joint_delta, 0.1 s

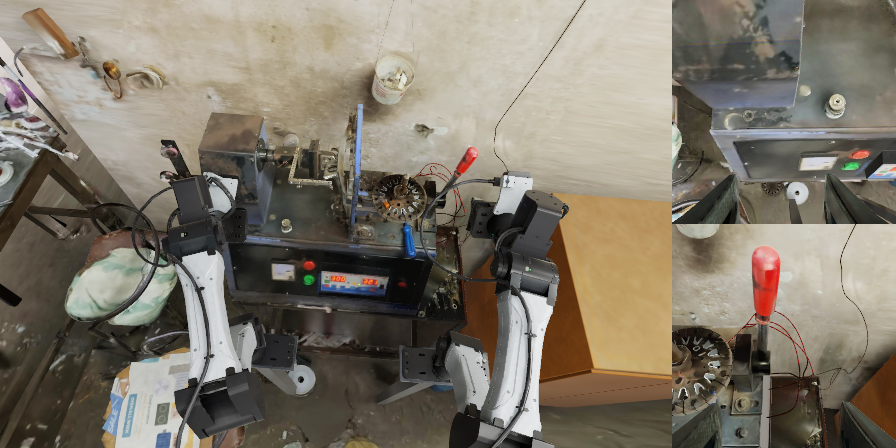R joints -12 48 56 -39 -10 -7, 283 -260 619, 86 0 -51, 1 -100 2, 59. L joints 21 52 56 -57 13 16, 239 280 546, 63 0 -78, 0 -100 0, 43. Camera -150 33 1266, 48 2 -88, 8 -100 2

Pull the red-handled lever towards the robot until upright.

R499503508493497513502
